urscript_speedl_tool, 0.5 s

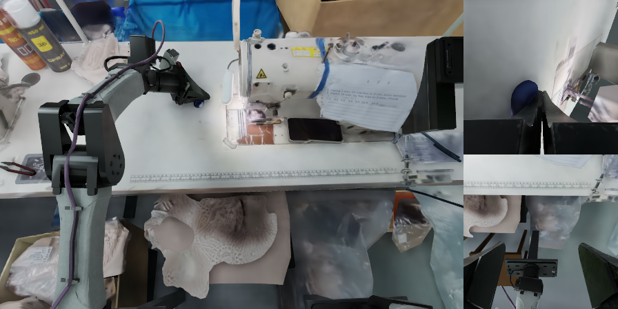R 298 273 187, -3 90 44, 100 1 4, 87. L -73 556 475, 77 52 38, 51 -85 13, 0. Camera 569, 1 90 44, 100 -1 0

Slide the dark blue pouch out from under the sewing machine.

speedl(in_tool([0.000, 0.000, 0.000, 0.00, 0.00, 0.00]), a=5) # right
rq_move(0) # right
speedl(in_tool([-0.001, -0.002, 0.001, -0.01, -0.01, 0.00]), a=5) # left
rq_move(255) # left
